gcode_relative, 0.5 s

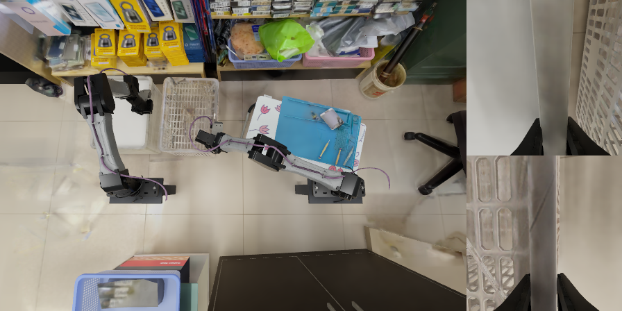R 255 111 233, 34 17 -93, -3 -98 -19, 17. L 413 475 234, -1 -1 -100, -1 -100 1, 15. Camera 0 -1 1296, 16 1 -99, 0 -100 -1

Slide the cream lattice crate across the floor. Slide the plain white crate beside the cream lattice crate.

T1 G91 G1 X0.4 Y-2.0 Z35.7 A0.1 B0.0 C-0.2 S0.0
T2 G91 G1 X-2.5 Y2.0 Z21.8 A0.0 B0.0 C0.0 S0.0
